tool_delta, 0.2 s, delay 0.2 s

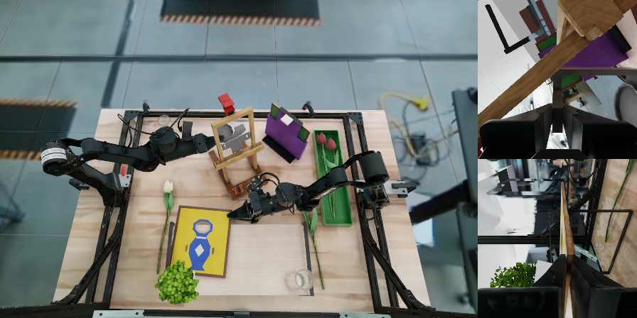R -25 889 217, -97 0 -26, 0 100 0, 4. L -65 842 466, 94 7 34, -22 88 42, 10. Camera 1040, 0 91 42, 100 0 0

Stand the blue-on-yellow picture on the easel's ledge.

R505500495500500500496 L498500501501500500490
